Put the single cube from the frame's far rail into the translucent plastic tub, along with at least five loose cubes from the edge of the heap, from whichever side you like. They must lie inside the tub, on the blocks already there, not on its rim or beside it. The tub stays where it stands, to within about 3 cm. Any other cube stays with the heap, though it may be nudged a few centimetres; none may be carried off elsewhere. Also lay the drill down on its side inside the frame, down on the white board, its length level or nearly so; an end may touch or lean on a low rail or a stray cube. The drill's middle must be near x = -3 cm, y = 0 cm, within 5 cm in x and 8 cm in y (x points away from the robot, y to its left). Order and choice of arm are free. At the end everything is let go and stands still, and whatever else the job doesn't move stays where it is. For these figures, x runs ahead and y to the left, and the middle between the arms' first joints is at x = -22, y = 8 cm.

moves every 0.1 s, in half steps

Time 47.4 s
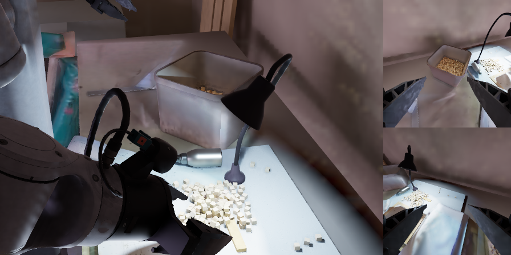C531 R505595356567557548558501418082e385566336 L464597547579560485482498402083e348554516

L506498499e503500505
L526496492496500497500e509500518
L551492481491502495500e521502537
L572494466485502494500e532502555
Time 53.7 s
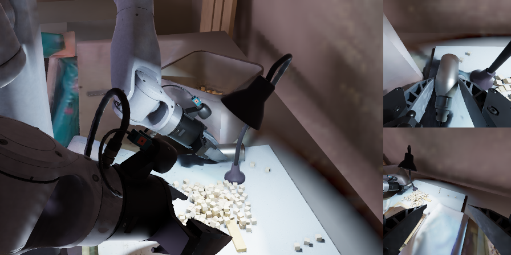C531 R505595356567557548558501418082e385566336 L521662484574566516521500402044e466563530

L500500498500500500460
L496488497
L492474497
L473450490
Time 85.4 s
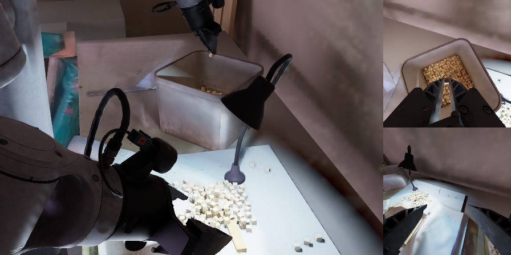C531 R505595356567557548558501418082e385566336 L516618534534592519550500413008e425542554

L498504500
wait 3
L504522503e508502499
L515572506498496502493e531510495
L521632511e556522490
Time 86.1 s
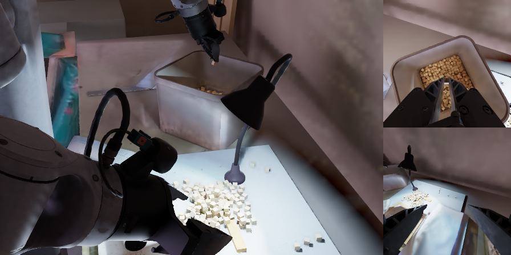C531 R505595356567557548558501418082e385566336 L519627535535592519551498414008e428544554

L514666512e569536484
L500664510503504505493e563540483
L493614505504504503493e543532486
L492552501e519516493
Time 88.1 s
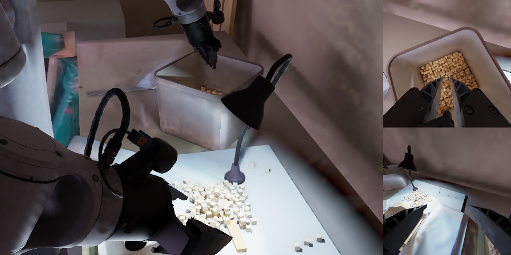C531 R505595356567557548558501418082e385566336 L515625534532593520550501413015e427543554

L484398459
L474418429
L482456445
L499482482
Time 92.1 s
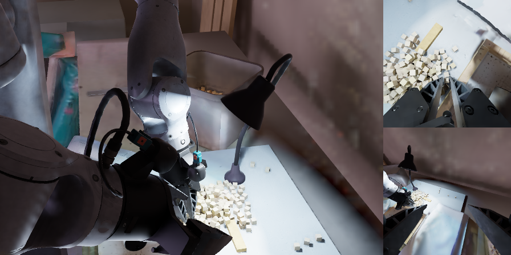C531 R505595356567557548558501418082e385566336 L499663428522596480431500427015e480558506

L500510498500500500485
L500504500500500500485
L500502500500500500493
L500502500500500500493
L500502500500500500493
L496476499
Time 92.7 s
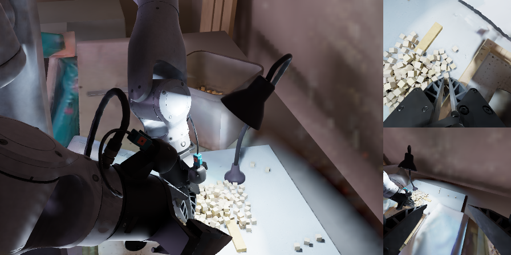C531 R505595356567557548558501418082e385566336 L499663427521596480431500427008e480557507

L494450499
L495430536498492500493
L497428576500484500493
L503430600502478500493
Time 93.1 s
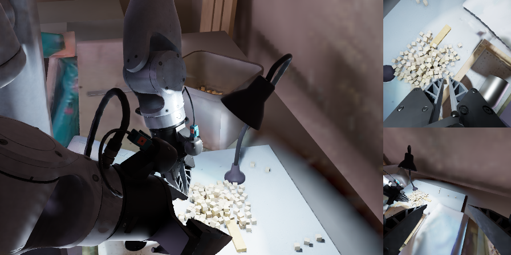C531 R505595356567557548558501418082e385566336 L497653435521596482435500424008e477551514

L510430597500478500493
L516430595500480500493
L522430596500480500493
L526430595500478500493
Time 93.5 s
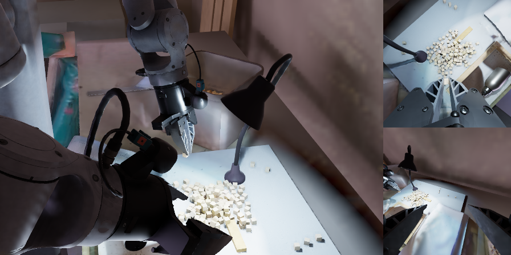C531 R505595356567557548558501418082e385566336 L499638456522596486448500414008e464540531

L530430598500478500492
L532430596502478500493
L534430594502478500493
L541430593500478500493
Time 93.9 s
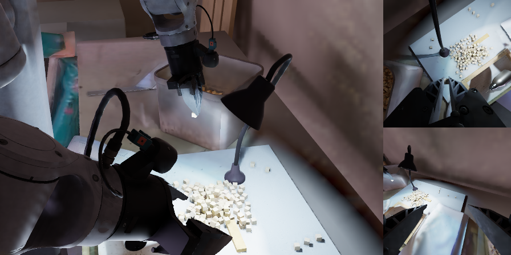C531 R505595356567557548558501418082e385566336 L504625475522597490461500408008e451533541

L543430593500478500493
L528456557500486498493
L513484520501494496493
hold
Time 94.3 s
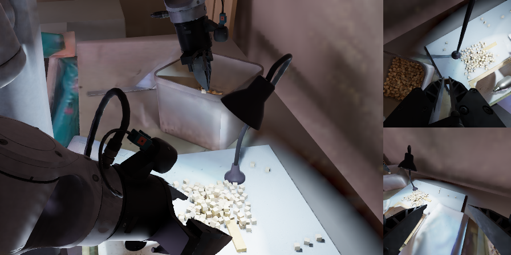C531 R505595356567557548558501418082e385566336 L509618484524597492468500405008e445531545

hold
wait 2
L517496525498486498493e491506507
L549492590497452493493e470518522
L567494674498412490493e446534534
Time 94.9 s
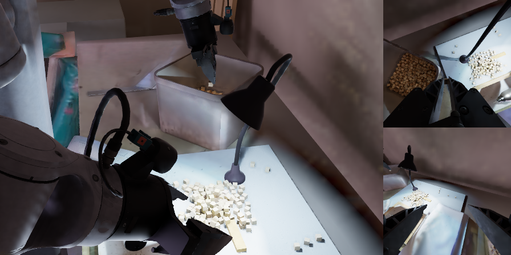C531 R505595356567557548558501418082e385566336 L515617496528596498491500400008e441533547

L547500727499392494493e432542538
L503510721498398502493e432540532
L483510653497428504493e452528521
L488506565498470502493e478512509
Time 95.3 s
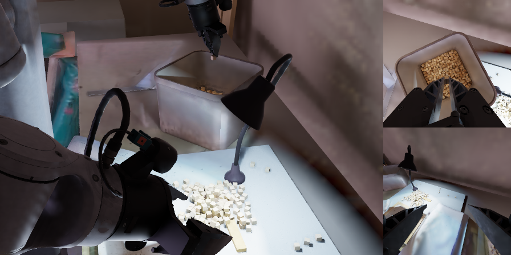C531 R505595356567557548558501418082e385566336 L516619532524596514548500412008e430540553

L498500512
hold
hold
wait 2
L504520501e508504499
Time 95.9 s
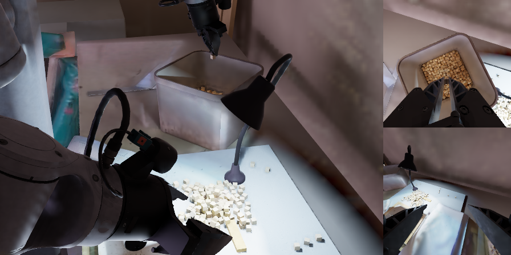C531 R505595356567557548558501418082e385566336 L517619533525596513549500413008e430541553

L510572503500496502493e525516496
L507634507499494504493e546532491
L499670504e552544488
L488664502501504504493e546546487
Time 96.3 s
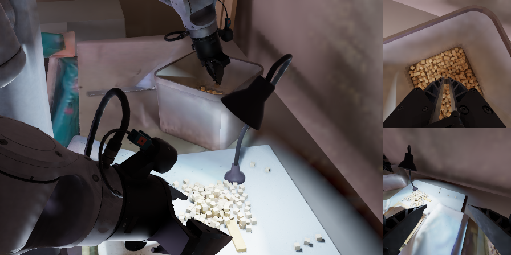C531 R505595356567557548558501418082e385566336 L519644534525596513551499414008e437546551

L484616498501506504493e532536491
L486554498e515518494
L498512498
hold
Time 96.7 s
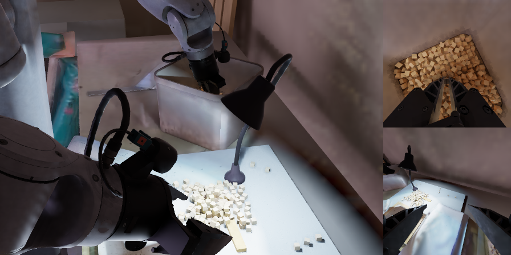C531 R505595356567557548558501418082e385566336 L517654534524596513549500413008e440550550

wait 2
L502500498500500498514
L502498500500500500507
L498496498
L500492500
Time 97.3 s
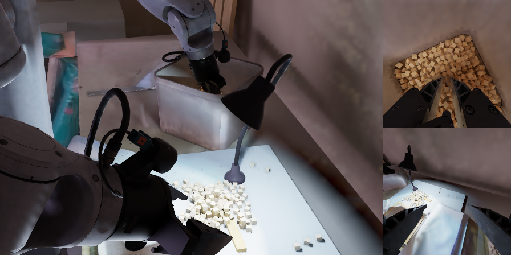C531 R505595356567557548558501418082e385566336 L517654534524596514549500413015e440549550

L500450498
L498410498
L506382499
L504378499
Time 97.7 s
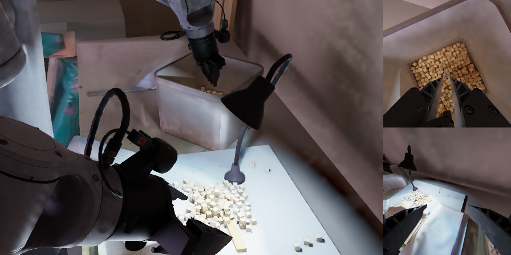C531 R505595356567557548558501418082e385566336 L516637534522597514549501413015e435544552

L505376497
L505376497
L491396464
L476416432
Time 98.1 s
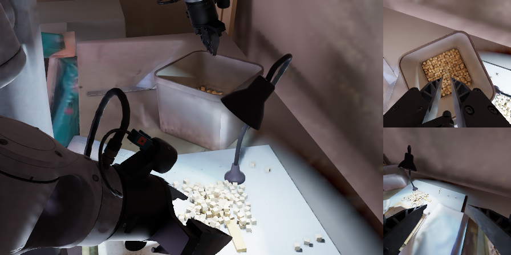C531 R505595356567557548558501418082e385566336 L514616529522596514550501413015e430539553

L480456446
L497482481
hold
hold
L503502490e504500499
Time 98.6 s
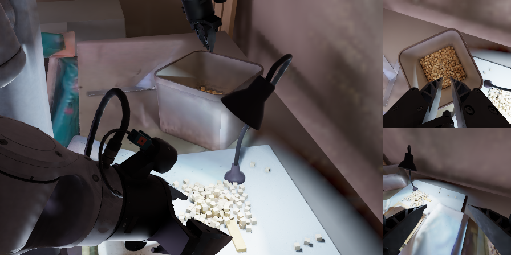C531 R505595356567557548558501418082e385566336 L513612524524596513549500413015e430538552

L508510463504506499500e526494492
L512522421506516499500e554490480
L510536378506524501500e582488468
L501548344506530501500e600492454
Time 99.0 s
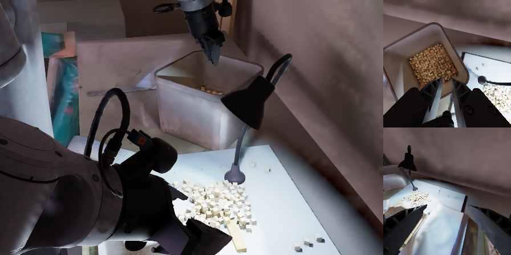C531 R505595356567557548558501418082e385566336 L515617507526595515540503409015e441536547

L485558318504536501500e612500438
L461564300500540502500e614510426
L438564295495540503500e610520415
L417560299491538505500e600530410
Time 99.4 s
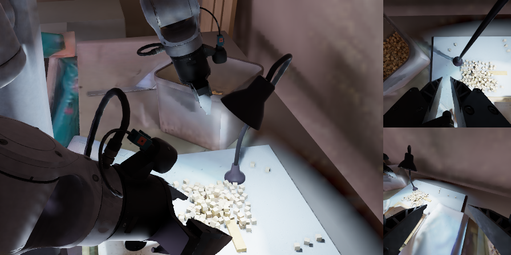C531 R505595356567557548558501418082e385566336 L507629469529596507517502402015e462538533

L404550318489536504500e584534411
L403538348487532504500e564532421
L416526384487524504500e544526438
L446514431491516503500e526518459
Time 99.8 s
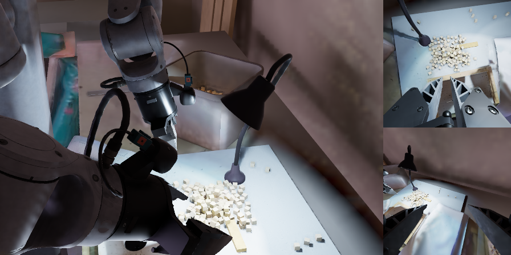C531 R505595356567557548558501418082e385566336 L491636442527596494499494400015e474543520

L476506470498508502500e511510481
L495500491
L499500496
hold
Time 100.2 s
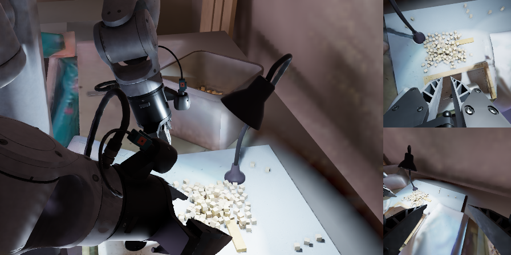C531 R505595356567557548558501418082e385566336 L489636440526596493497494400015e475545517

hold
L507510491e506510489
L527534472502496498500e522530461
L542564448507490497500e536556424
L542584425508490499500e537578398
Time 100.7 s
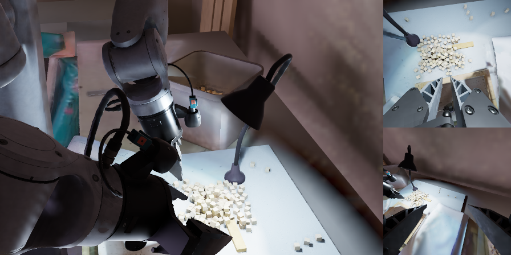C531 R505595356567557548558501418082e385566336 L496644433528596497501497400015e479551508

L531588414508492499500e527584389
L518576418504492499500e513572401
L505550442502494498500e504548432
L500522476e500522470
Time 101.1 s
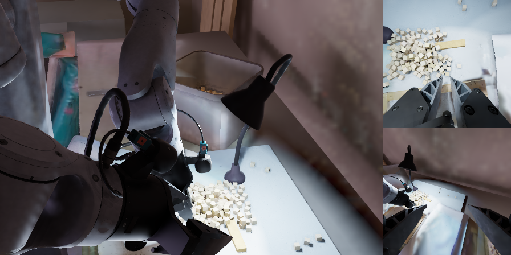C531 R505595356567557548558501418082e385566336 L499656420530596501506500400015e482563492

L499506494
hold
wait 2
L500508502500502500500
L500514502500504500500
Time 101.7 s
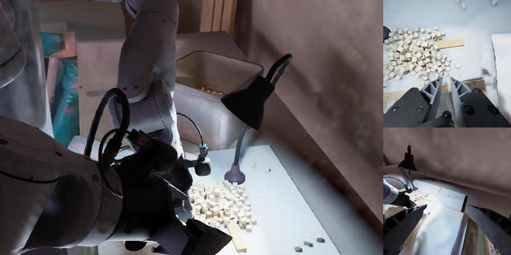C531 R505595356567557548558501418082e385566336 L499657419530595501505500400015e482564491

L500518502500506500500
L500518502
L502520502
L506522501e501502490
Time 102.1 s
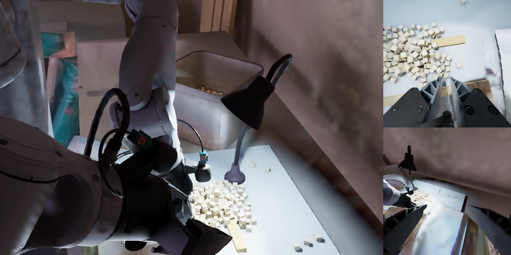C531 R505595356567557548558501418082e385566336 L500661419530595500503499400015e482566491

L510522501e501500490
L514518502
L510508501502502500485
L502504500502502500485
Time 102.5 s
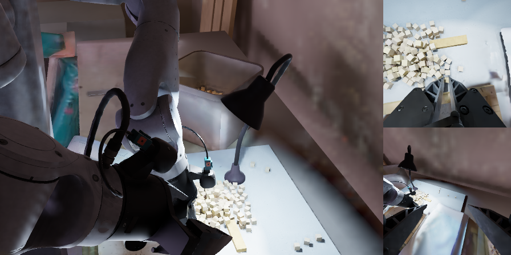C531 R505595356567557548558501418082e385566336 L502664420530595501503500400008e482566490

L500500500500500500492
L500500502500500500492
L500500502500500500492
L496474501
L494448501
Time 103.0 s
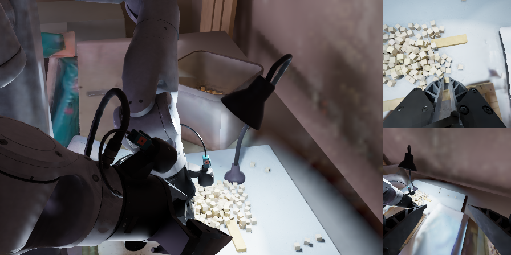C531 R505595356567557548558501418082e385566336 L500661420529596501502501400008e482564491

L489432535498506500492
L479432572498512502492
L483432597500514502492
L490430596500516502492
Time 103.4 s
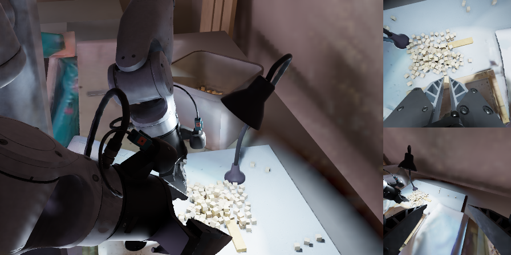C531 R505595356567557548558501418082e385566336 L496648433527596498493500400008e479553506

L497430599500514500492
L503430600500514500492
L511430599500514500492
L515432601500512500492
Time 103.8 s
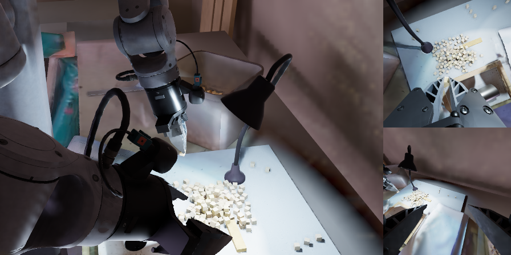C531 R505595356567557548558501418082e385566336 L496635453526597495481500402008e468542526

L519432600500512500492
L522432598500512500492
L517456561
L511482522
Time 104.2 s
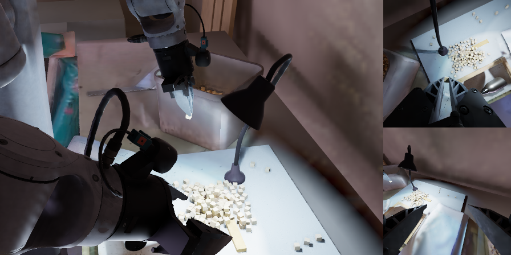C531 R505595356567557548558501418082e385566336 L500625467525597494474501403008e454536540

hold
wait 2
L518496527500490498492e486500510
L564486597501466492492e455504534
L605476692502434484492e415510556
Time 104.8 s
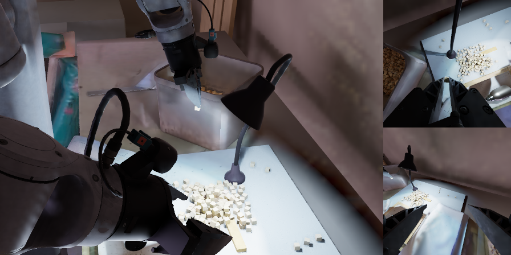C531 R505595356567557548558501418082e385566336 L507623480529596499489502401008e449536543

L604470766501412480492e385518566
L563474795500408484492e374526558
L519484768500420488492e389530542
L493494679499448492492e424522523
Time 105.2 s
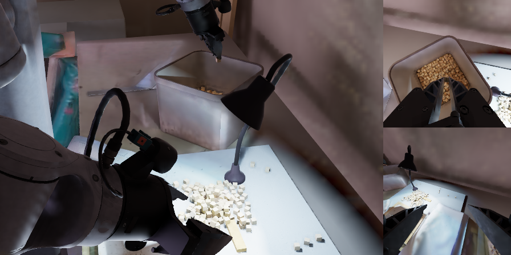C531 R505595356567557548558501418082e385566336 L518619531534592517544501410008e429540553

L490500577498476498492e466510509
L497498518
hold
hold
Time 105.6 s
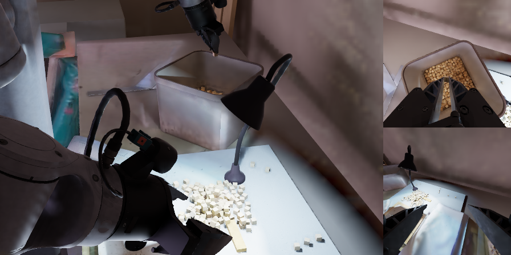C531 R505595356567557548558501418082e385566336 L517619537533592519549500413008e426542554

hold
L506520503e508504499
L515572506498496500492e531512495
L521632511e556524490
L510670514e569536484
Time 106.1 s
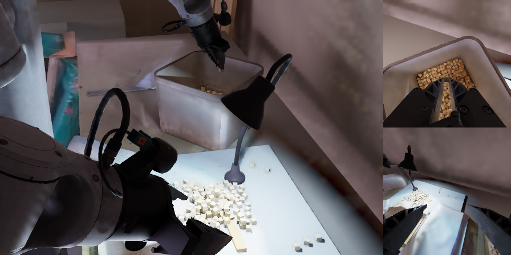C531 R505595356567557548558501418082e385566336 L522635539536592518551497414008e431544553

L499666508503504505492e565542481
L491618503503506505492e545534486
L492556499e521518493
L498514502
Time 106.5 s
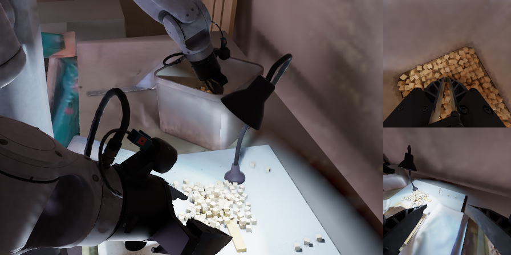C531 R505595356567557548558501418082e385566336 L521654539534592519549500413008e439550551

hold
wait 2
L500500498500500500514
L500498498500500500506
L500496500
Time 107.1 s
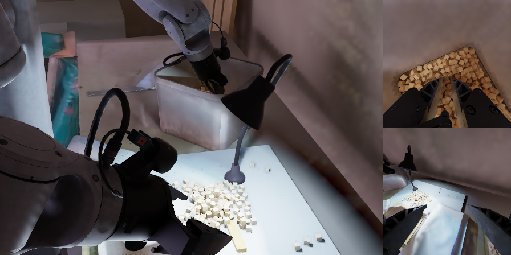C531 R505595356567557548558501418082e385566336 L521654540534592519549500413015e438549551

L500492498
L497448495
L491408495
L495382493
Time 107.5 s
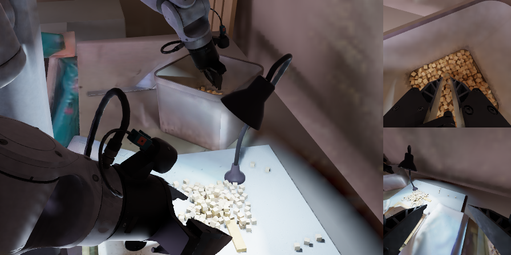C531 R505595356567557548558501418082e385566336 L519643539533593519549501413014e434546552

L493378493
L493376491
L493376491
L482396459
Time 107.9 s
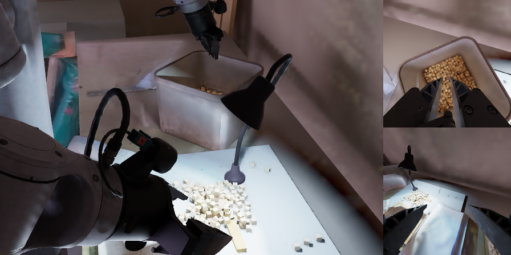C531 R505595356567557548558501418082e385566336 L516620536533593519549501413014e426542554

L474416429
L482456445
L497482481
hold
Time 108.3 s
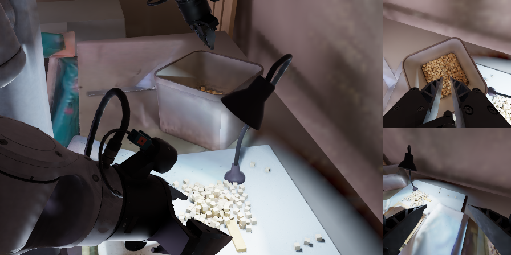C531 R505595356567557548558501418082e385566336 L514612528534592519549500413014e425540554

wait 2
L500506470502510502500e515496496
L496530392500536510500e555492486
L477560292495568518500e601496471
L431584221488590525500e630510453
